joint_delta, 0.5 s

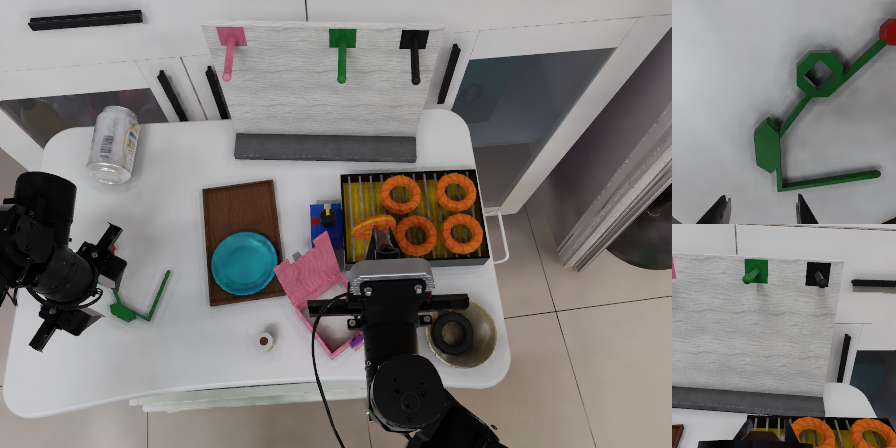R joints 55 89 54 38 50 1, 364 -40 211, 100 5 -4, 5 -100 0, 16. L joints 4 97 87 -71 -2 -58, 325 327 68, 0 0 -100, 90 -43 -1, 35. Camera 158 12 761, 38 0 -93, 1 -100 0

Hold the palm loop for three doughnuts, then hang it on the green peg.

R501460481456467509484 L500500500500500500499
